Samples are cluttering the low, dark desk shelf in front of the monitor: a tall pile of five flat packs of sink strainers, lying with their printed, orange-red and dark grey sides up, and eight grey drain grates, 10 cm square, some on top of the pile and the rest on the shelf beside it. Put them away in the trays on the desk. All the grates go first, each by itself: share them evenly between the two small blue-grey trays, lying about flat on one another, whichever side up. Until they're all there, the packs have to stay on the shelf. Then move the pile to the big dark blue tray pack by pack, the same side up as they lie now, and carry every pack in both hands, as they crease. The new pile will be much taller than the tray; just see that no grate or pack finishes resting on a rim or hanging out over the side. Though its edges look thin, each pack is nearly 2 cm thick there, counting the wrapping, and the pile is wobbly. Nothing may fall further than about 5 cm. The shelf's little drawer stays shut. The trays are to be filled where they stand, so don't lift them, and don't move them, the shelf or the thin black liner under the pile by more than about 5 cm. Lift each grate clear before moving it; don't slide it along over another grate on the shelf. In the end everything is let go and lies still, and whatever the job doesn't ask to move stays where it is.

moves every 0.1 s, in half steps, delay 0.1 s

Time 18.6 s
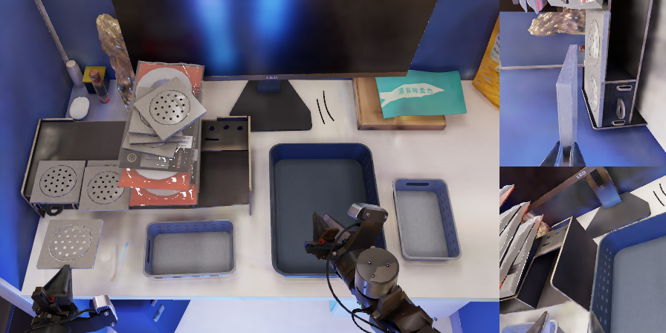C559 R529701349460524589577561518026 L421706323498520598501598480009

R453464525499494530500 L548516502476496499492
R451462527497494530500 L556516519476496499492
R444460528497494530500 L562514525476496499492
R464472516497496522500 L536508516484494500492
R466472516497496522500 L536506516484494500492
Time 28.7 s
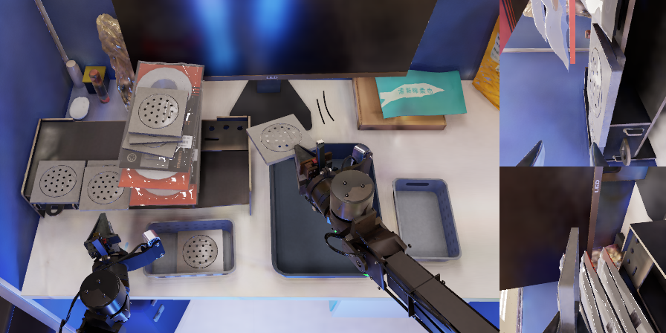C559 R522684371463523590506597478009 L428711350471507595503600493032

R555536494484508496492
R571542494482512496492
R549534496488508499492
R547534495486506498492
R555536494484506496492
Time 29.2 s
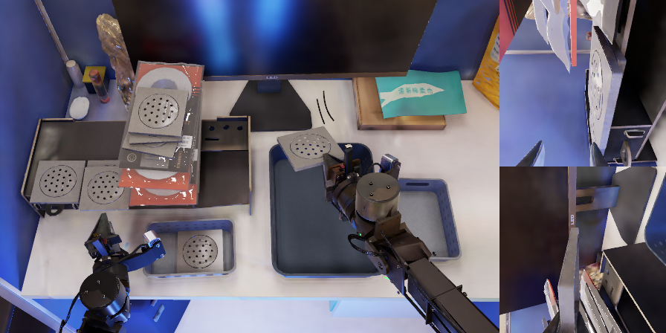C559 R534689369468532589506595468009 L429711350472507596503600493032

R571540494482510496492
R549534496486508496492
R545534493486506496492
R555538492486508496492
R571542492483510494492
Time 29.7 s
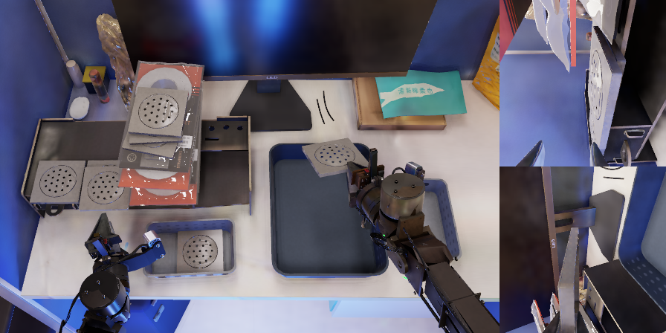C559 R549695368477541588504591459009 L429711350472507596503600493032

R549534494487506494492
R545532493486506496492
R555536492486506496492
R571542492483510494492
R549534494486506496492
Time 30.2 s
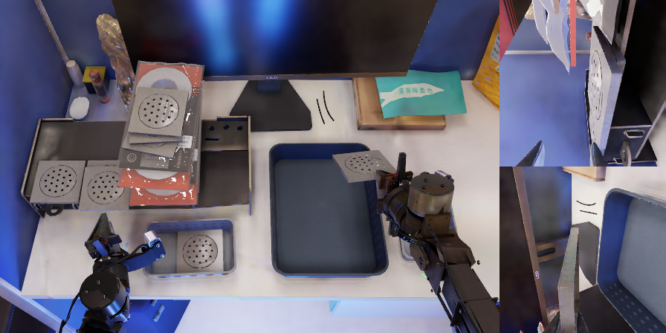C559 R564701367486550585503586450009 L429711350472507596503600493032

R545534493486506496492
R553536494484506496492
R569542492482510496492
R549532496486506496492
R545530495486504496492
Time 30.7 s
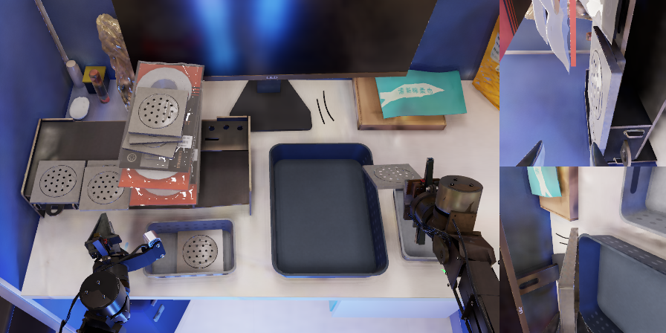C559 R578707365494559581501581441009 L429711350472507596503600493032

R551532496486506498492
R559534493484508496492
R549532494486506496492
R525522497492502499492
R519520496492502499492
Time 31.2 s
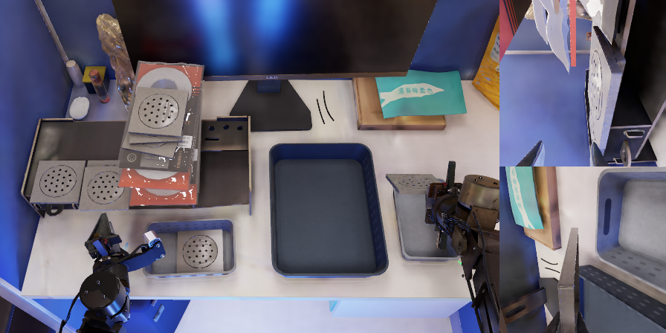C559 R589712364500565576499576435009 L429711350472507596503600493032

R521520496492502499492
R525520497492502499492
R521520496492502501492
R514516498494500501492
R512516497494500501492
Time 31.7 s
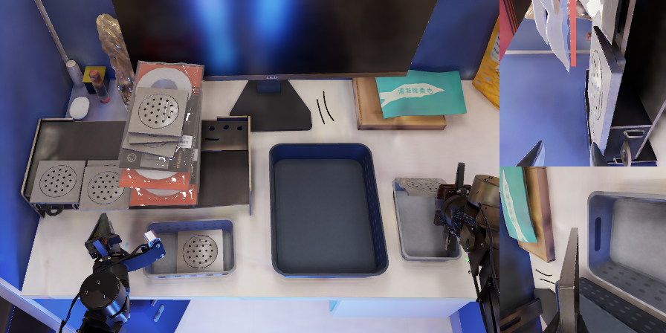C559 R594713364502567574498574433009 L429711350472507596503600493032

R512516497494500499492
R512518497492502499492
R510516497494500501492
R508514497
R504512498
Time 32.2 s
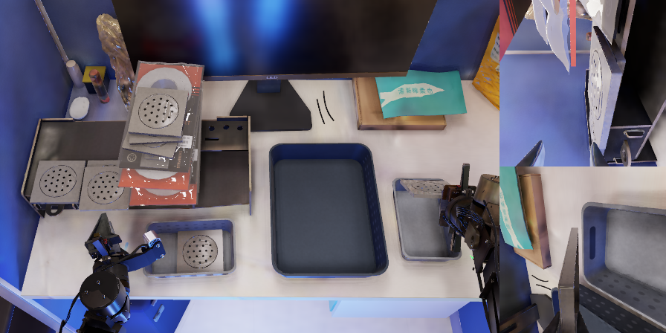C559 R597714363503569573498573431009 L429711350472507596503600493032

R498512500
R498510500
R498510498
R498510498
R498508498
R500508498
R500504498
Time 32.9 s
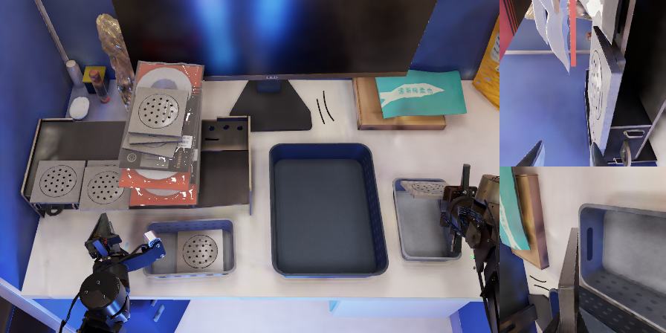C559 R596715363502570572498572431009 L429711350472507596503600493032

hold
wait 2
R502524502 L500516504502498500500
R505546507 L497530506
R509564511500498498492 L497534506504496500500
R511566513 L497528506506496499500
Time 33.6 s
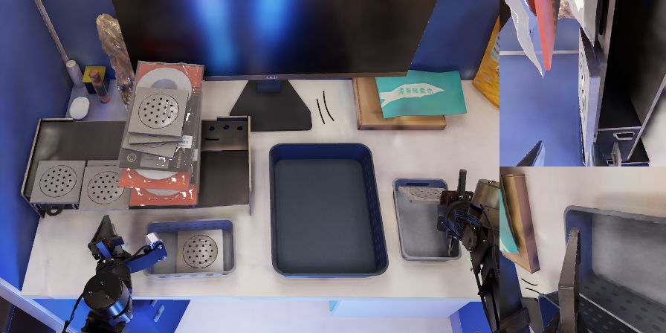C559 R597724363502571570498570429009 L429717351472507596502600493032

R507538513 L496514502506496499500
R505524513 L493500509
R504524515 L492496517
R503528510 L492498521500496500500
R501522506 L494500521
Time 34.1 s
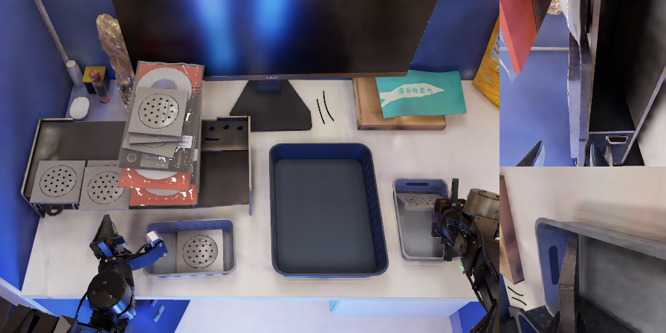C559 R598734365502571570498570429009 L428718354469504595503600497032

R501506508 L494504517
R502502504 L495504511
R500502500500498500516 L497502510
R500502500500498500516 L497502510498498500500
R500502500500500500512 L497504510
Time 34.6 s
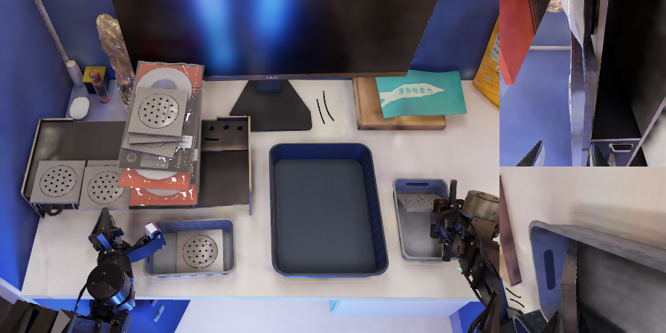C559 R598735366501570572499572430022 L426718357469504595503600496032

L497504510
R501506494 L495504509
R502510486 L495504509
R500516480 L497504510
R502516480 L497502510
